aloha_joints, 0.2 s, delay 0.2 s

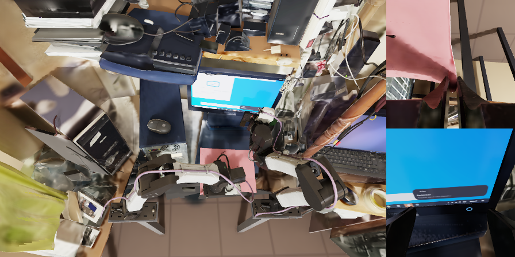R joints 24 79 25 53 37 4, 379 -250 182, 97 -23 -3, -23 -97 -5, 86. L joints -78 116 80 -55 0 11, 74 -9 26, -1 3 -100, -100 -1 1, 9. Camera -169 40 1002, 51 0 -86, -2 -100 -1
[-1.356, 2.029, 1.392, -0.965, 0.006, 0.198, 0.10, 0.423, 1.383, 0.429, 0.919, 0.653, 0.070, 0.99]

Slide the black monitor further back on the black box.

[-1.228, 2.023, 1.378, -0.942, -0.008, 0.449, 0.00, 0.276, 0.960, 0.487, 0.151, 0.431, 0.126, 0.99]
